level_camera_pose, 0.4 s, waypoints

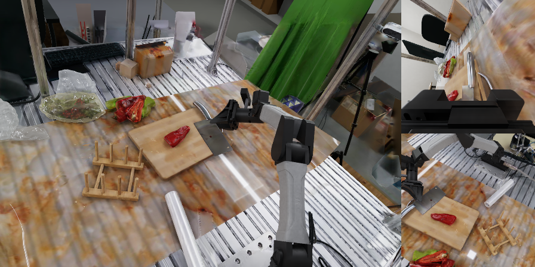R 218 684 770, -84 44 32, 52 81 27, 30. Camera 726, 16 69 71, 97 -23 0
R554671442416544532552581527030

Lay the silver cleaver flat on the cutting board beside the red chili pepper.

R558667445431559541572557539030
